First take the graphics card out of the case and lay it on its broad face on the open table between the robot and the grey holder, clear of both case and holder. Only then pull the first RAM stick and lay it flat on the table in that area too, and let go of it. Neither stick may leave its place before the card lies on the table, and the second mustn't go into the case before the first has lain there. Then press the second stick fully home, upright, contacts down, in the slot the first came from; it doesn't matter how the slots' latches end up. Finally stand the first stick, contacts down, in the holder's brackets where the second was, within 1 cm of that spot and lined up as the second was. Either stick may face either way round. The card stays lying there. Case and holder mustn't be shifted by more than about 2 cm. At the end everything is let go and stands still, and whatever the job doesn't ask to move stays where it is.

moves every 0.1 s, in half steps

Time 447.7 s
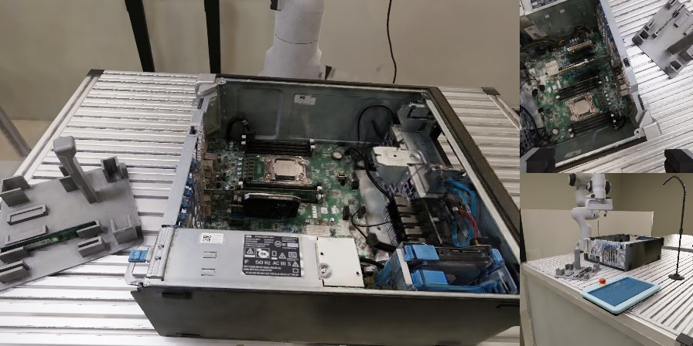C547 R498539364499600499407500537077e541458472

R503514489500516500462
R505528477500530500462
R508538469500534500478
R508536469500536500500
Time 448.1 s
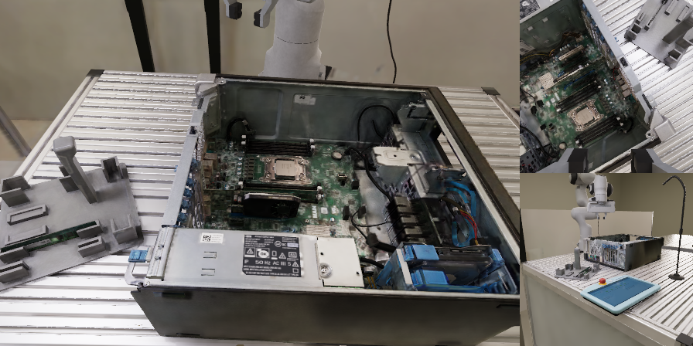C547 R499544360500600499417500556036e541455466

R507532470500536500509
R507534470500534500500
R505534469500534500500
R505532469500534500500
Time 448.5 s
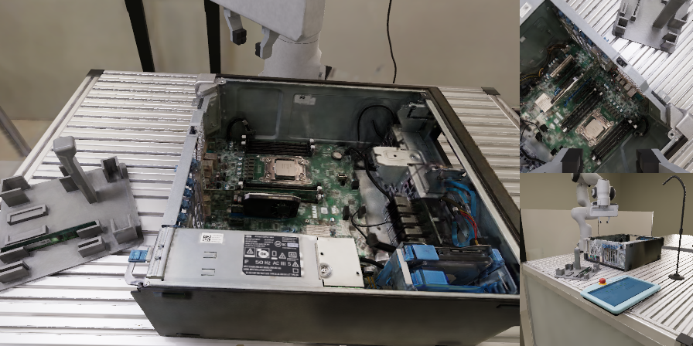C547 R500552354500600499435500576037e539453457

R508532469500534500500
R508534469500534500500
R507534470500536500500
R507532470500536500500
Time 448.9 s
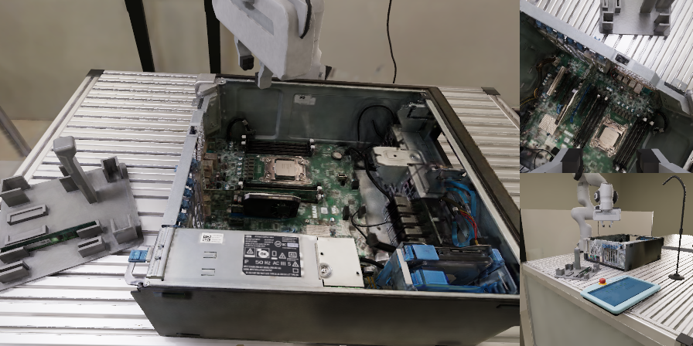C547 R502559349500600500457500590037e537451448

R507532470500534500500
R507534470500534500500
R507534470500534500500
R507532470500534500500
